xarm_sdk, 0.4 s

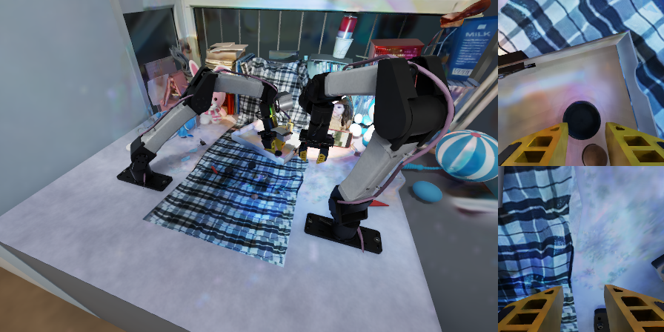R 181 -219 98, -1 -1 -100, 0 -100 1, 33. L 304 -74 24, -25 -35 -90, -83 56 2, 30. Camera -417 -215 532, 73 26 -63, 33 -94 -1
right.set_servo_cartesian([180.9, -218.6, 98.4, 179.7, 0.4, 0.3])
right.set_gripper_position(296)
left.set_servo_cartesian([303.9, -74.1, 23.7, 179.0, -25.8, -123.5])
left.set_gripper_position(267)

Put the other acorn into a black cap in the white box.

right.set_servo_cartesian([180.8, -218.5, 98.2, 179.7, 0.4, 0.3])
right.set_gripper_position(302)
left.set_servo_cartesian([304.4, -72.7, 28.1, 179.1, -25.5, -123.5])
left.set_gripper_position(263)
